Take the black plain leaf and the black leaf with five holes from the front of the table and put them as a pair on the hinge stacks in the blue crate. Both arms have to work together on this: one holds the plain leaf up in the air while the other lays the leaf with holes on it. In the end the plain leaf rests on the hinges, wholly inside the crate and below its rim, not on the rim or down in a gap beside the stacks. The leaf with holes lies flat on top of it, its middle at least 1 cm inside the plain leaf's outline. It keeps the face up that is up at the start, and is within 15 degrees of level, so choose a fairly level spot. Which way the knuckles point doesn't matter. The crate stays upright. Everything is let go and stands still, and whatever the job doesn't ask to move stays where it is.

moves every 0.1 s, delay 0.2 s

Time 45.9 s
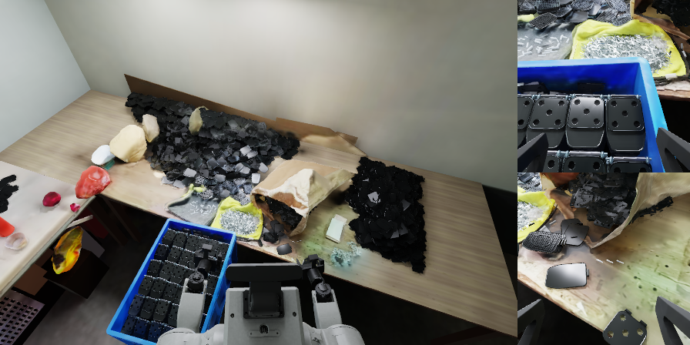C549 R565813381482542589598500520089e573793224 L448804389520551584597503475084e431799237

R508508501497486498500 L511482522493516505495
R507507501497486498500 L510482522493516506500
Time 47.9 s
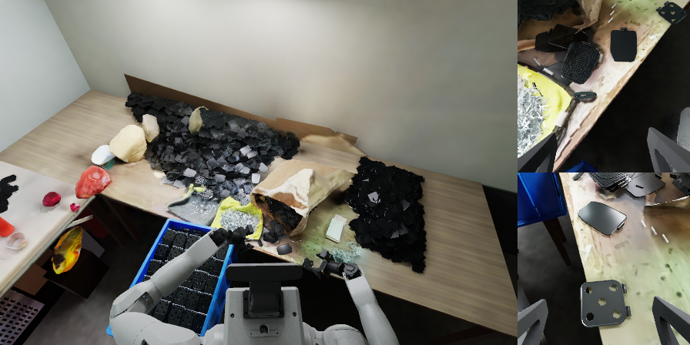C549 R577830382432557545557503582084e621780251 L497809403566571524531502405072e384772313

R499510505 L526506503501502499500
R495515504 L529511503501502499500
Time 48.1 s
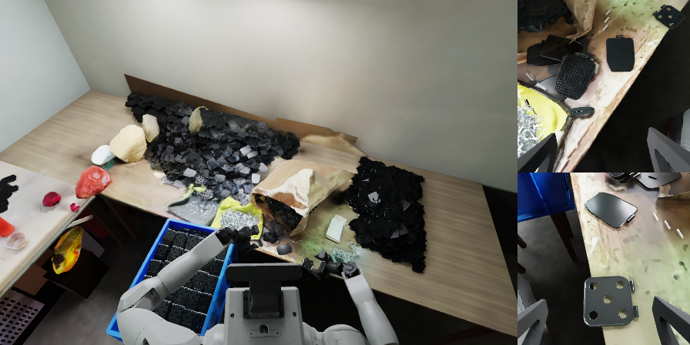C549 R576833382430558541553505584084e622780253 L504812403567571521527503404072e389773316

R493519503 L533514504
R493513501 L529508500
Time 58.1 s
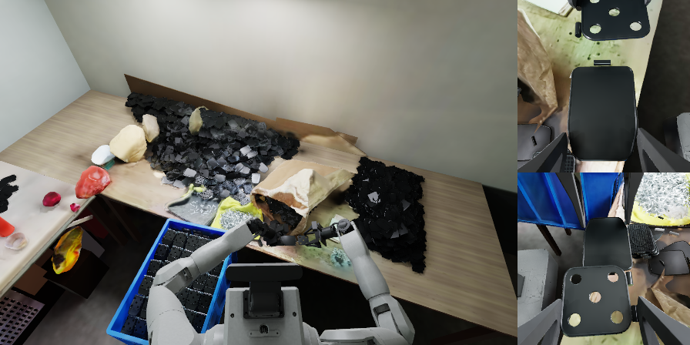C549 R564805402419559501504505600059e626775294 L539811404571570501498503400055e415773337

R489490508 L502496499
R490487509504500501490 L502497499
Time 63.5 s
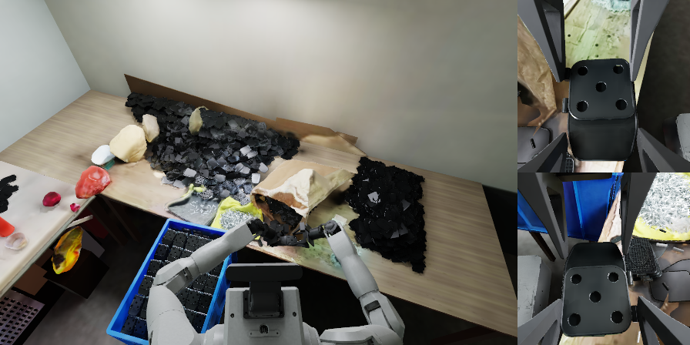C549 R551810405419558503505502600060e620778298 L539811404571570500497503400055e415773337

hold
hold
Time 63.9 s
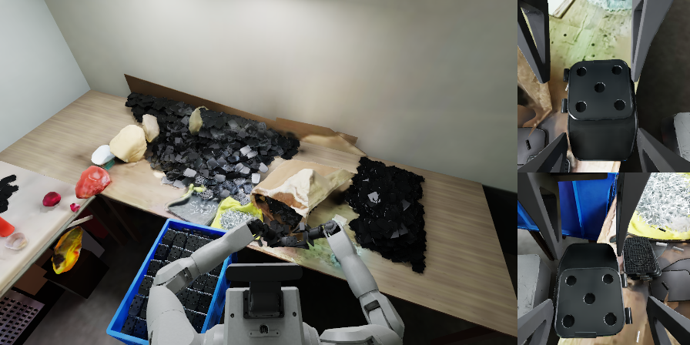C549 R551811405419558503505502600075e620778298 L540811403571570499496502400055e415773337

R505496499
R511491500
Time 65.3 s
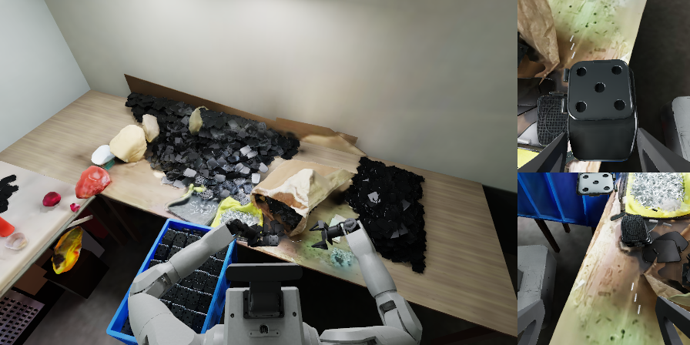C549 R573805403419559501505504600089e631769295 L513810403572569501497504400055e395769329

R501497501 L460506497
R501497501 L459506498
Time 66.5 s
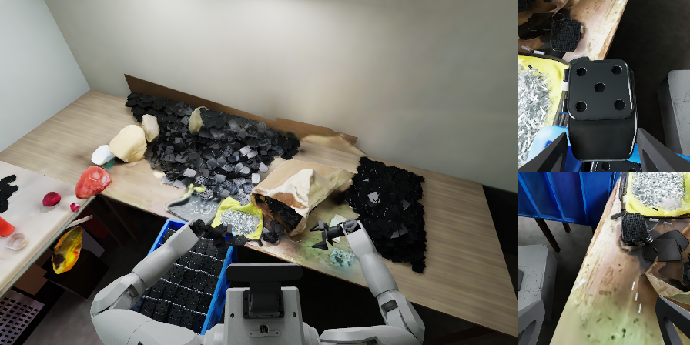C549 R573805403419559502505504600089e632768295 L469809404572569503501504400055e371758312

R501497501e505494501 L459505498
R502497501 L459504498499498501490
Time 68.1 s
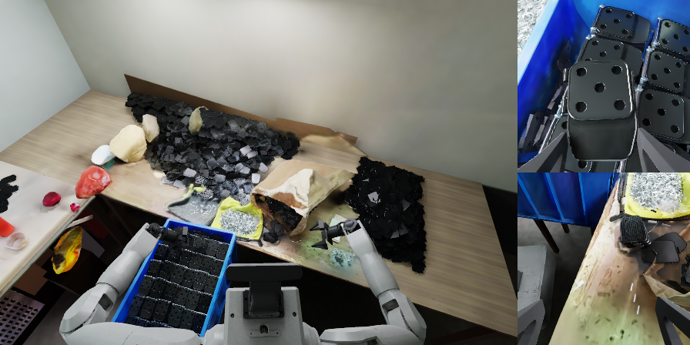C549 R573804404419558502505503600089e634766296 L417816404572569506504504400055e358748298

L493513498
L494511498
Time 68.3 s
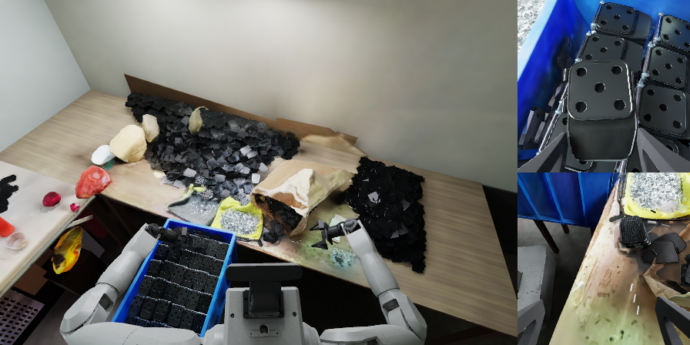C549 R573804404419558502505503600089e634766296 L416817404572569507504505400055e358748298

L495510498
L495510497
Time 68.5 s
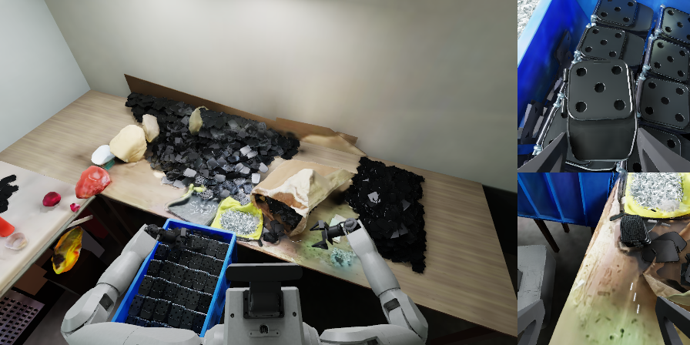C549 R573804404419559502505503600089e635765296 L414819404572569507504505400055e359749298

L495510497
L496509497
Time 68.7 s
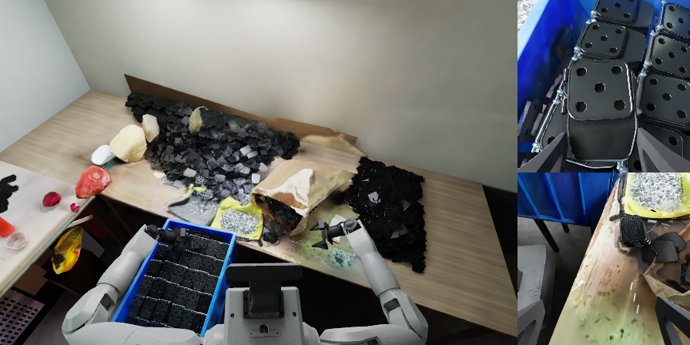C549 R573804404419559502505503600089e635765296 L414820405572569507504505400055e359749299

L498506497
L499504497
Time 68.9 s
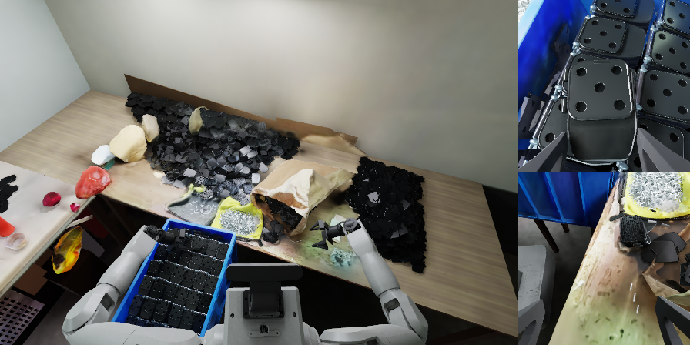C549 R573804404419559502505503600089e635765296 L413821404572569507504505400055e359750299

L499503498
L498503498
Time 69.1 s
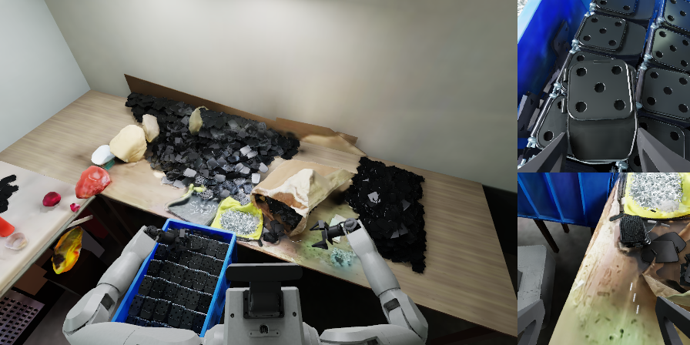C549 R573804404419559502505503600089e635765296 L413822404572569506504505400055e359750299

L499503498
L499503498
L499503498
L499503498
L499503498
L499502499
hold
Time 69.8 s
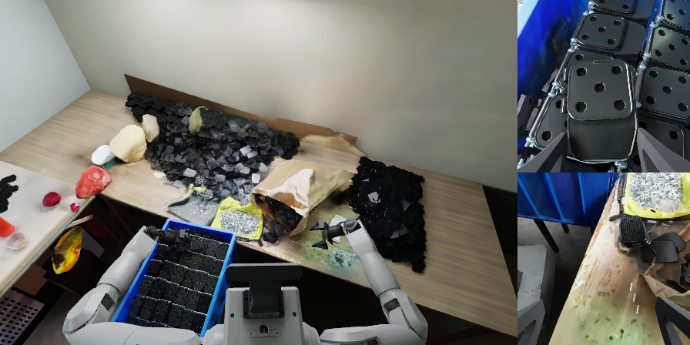C549 R573804404419558502505503600089e635765296 L412822404572570506504505400055e359750299

hold
hold
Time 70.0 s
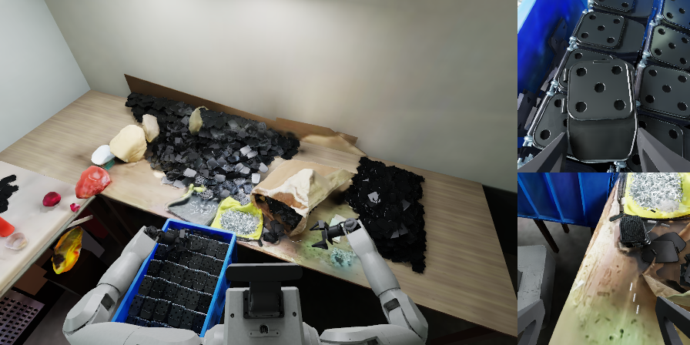C549 R573804404419558502505503600089e635765296 L412822404571570506504504400055e359750298

hold
L501502502
L501505503
L502505504
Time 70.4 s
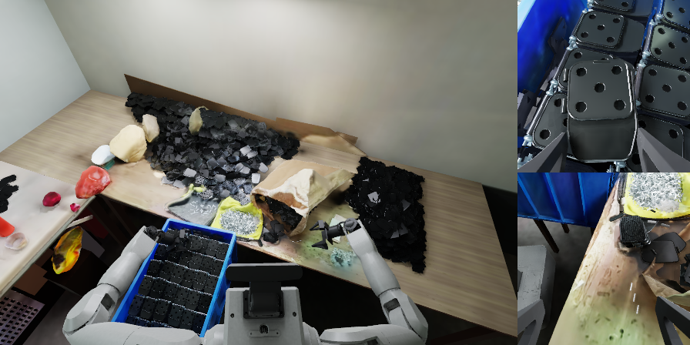C549 R573804404419558502505503600089e635765296 L412823404571570506504504400055e360750299

L502504504
L502503505
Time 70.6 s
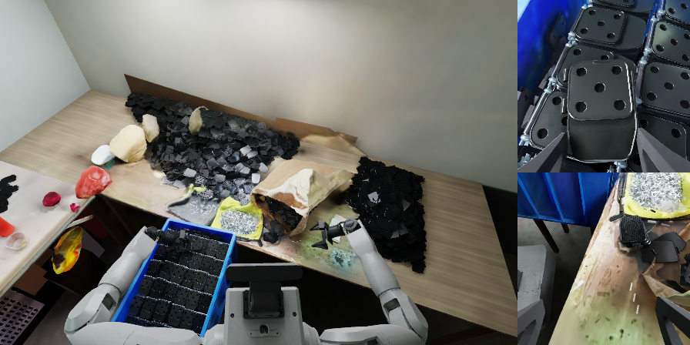C549 R573804404419558502505503600089e635765296 L412824404571570506504504400055e360751299

L501502505
L501502505
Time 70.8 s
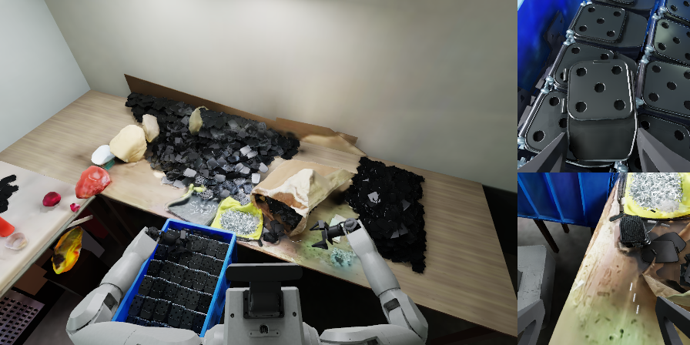C549 R573804404419558502505503600089e635765296 L413826404571570505504503400055e361752299

L500503504
L500500500
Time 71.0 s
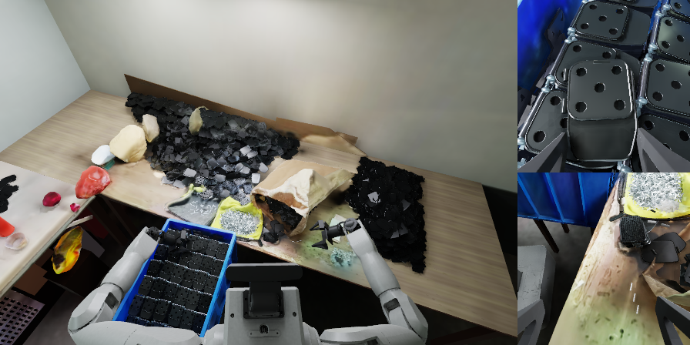C549 R573804404419558502505503600089e635765296 L413827405571570505504503400055e362752300

L500500500
hold
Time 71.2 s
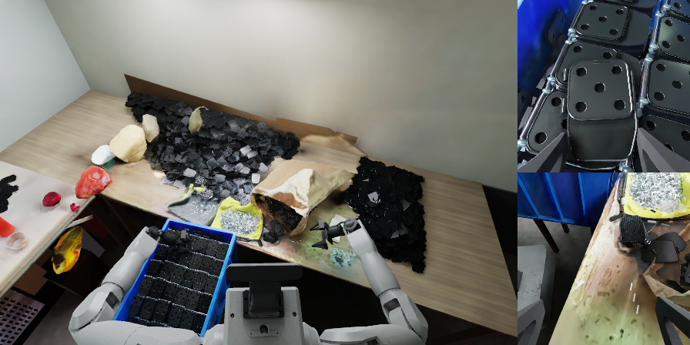C549 R573804404419558502505503600089e635765296 L413827405572569505503504400055e362753300

hold
L499500501500500500520
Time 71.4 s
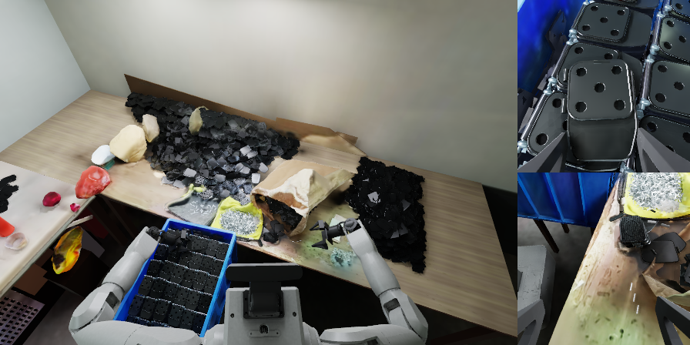C549 R573804404419558502505503600089e635765296 L413827405572569505503504400055e362753300

L499499501500500500520
L499500500500500500516
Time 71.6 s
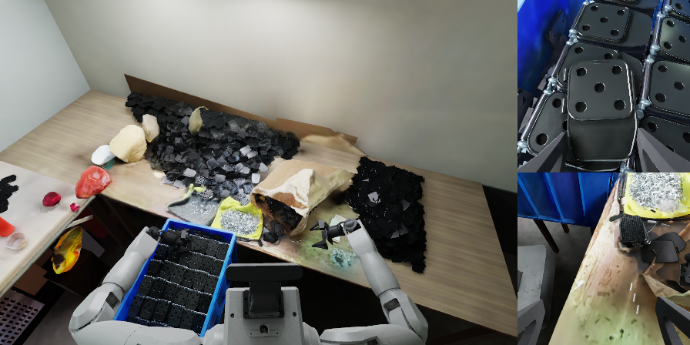C549 R573804404419558502505503600089e635765296 L413827405572569505503504400057e362753300

hold
hold
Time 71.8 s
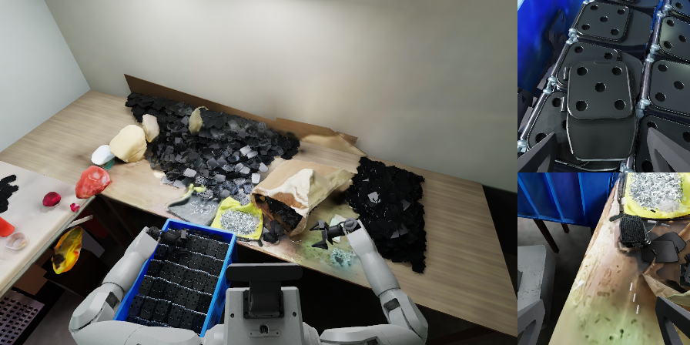C549 R573804404419558502505503600089e635765296 L413827405572569505503504400072e362753300

hold
hold
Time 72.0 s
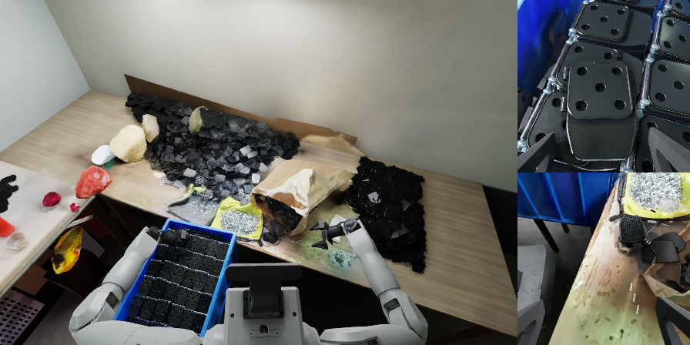C549 R573804404419558502505503600089e635765296 L413827405572569505503504400074e362753300

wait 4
L500492500
L500484500
L493468500500500500507
L485455500500500500507
L475446503501499501514
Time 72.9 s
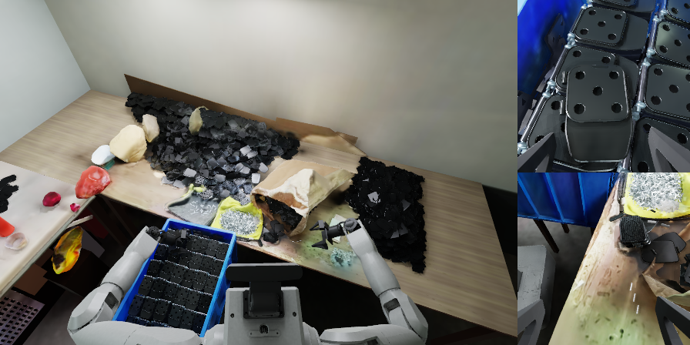C549 R573804404419558502505503600089e635765296 L414824404572569504503503400075e361751300

L469443504501499501511
L480466501500499501506
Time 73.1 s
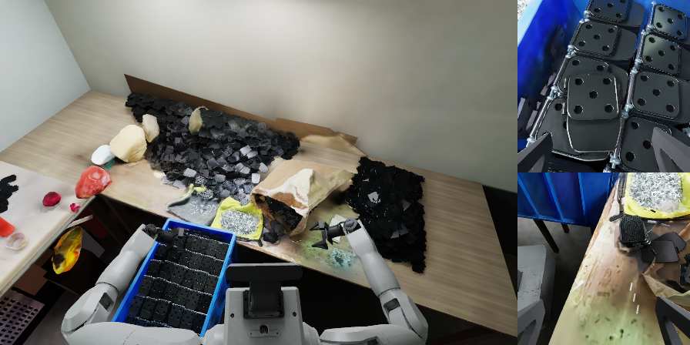C549 R573804404419558502505503600089e635765296 L411816403572569503502502400082e358747298

L493489501
L503500500
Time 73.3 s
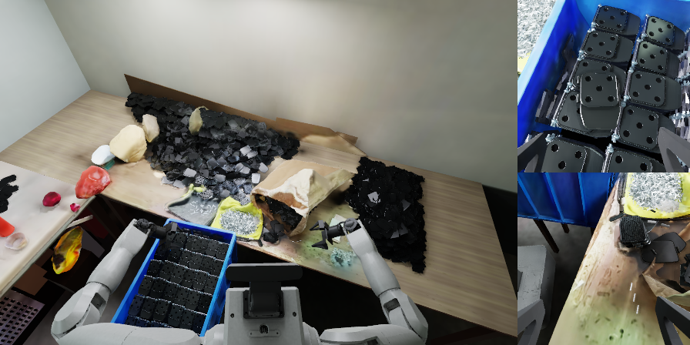C549 R573804404419558502505503600089e635765296 L405805404572570504503503400089e355742297

L506503498
L503501499
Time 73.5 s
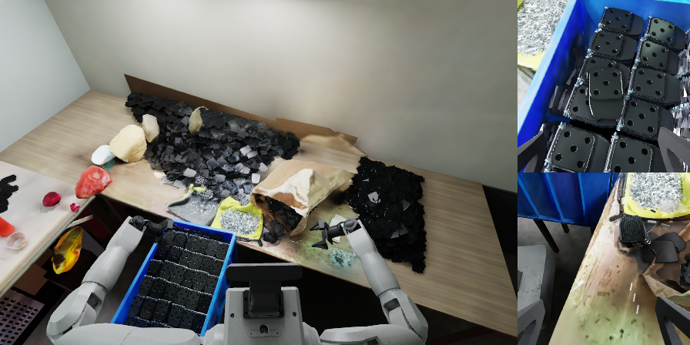C549 R573804404419558502505503600089e635765296 L403802405571570506504504400089e354740297

hold
hold
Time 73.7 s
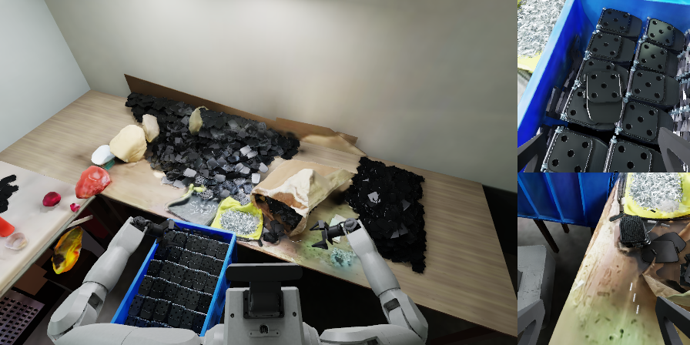C549 R573804404419558502505503600089e635765296 L404803405571570505504504400089e354740297

hold
hold
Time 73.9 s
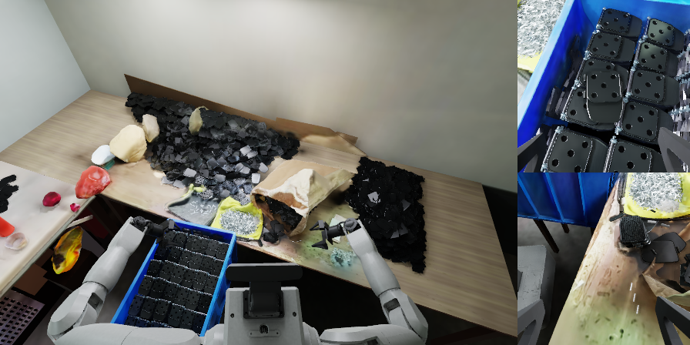C549 R573804404419558502505503600089e635765296 L404803405571570505504504400089e354740297

hold
hold
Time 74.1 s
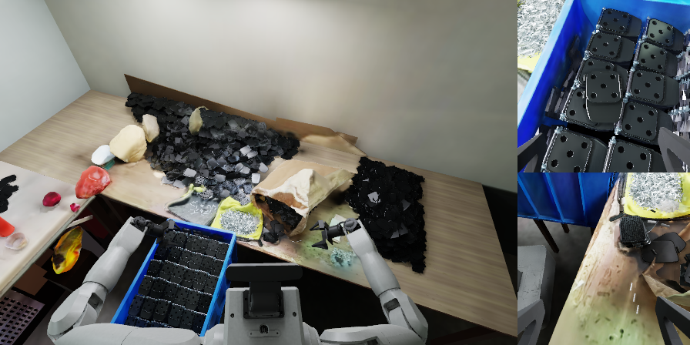C549 R573804404419558502505503600089e635765296 L404803405571570505504504400089e354740297

hold
hold
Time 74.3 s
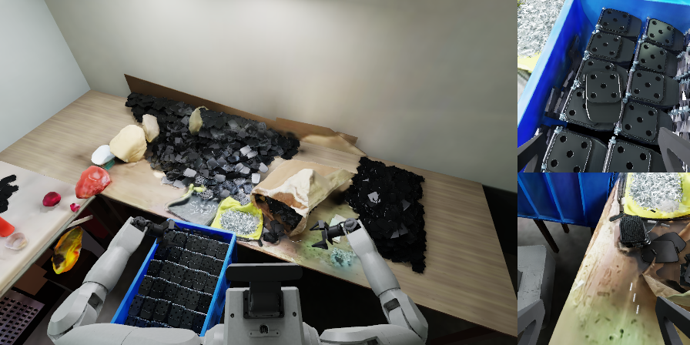C549 R573804404419558502505503600089e635765296 L404803405571570505504504400089e354740297

hold
hold
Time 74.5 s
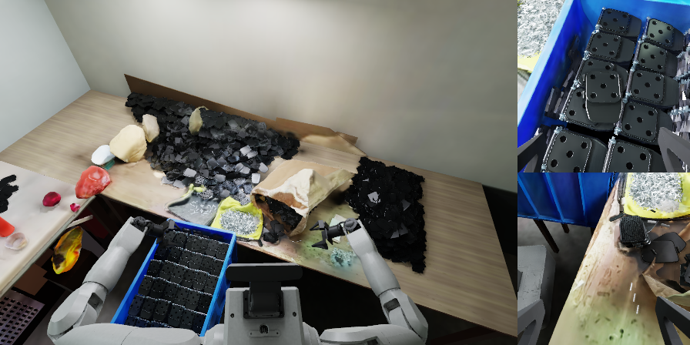C549 R573804404419558502505503600089e635765296 L404803405571570505504503400089e354740297

hold
hold
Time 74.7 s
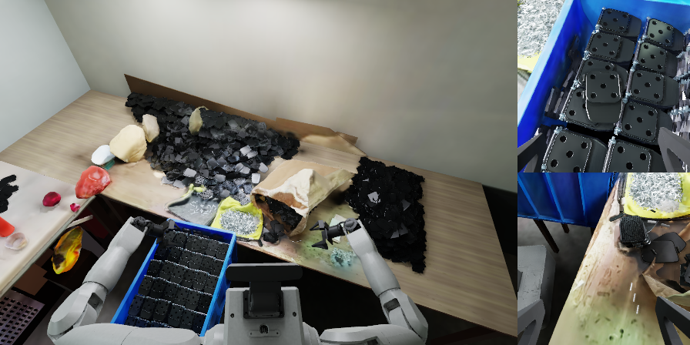C549 R573804404419558502505503600089e635765296 L404803405571570505504503400089e354740297

done
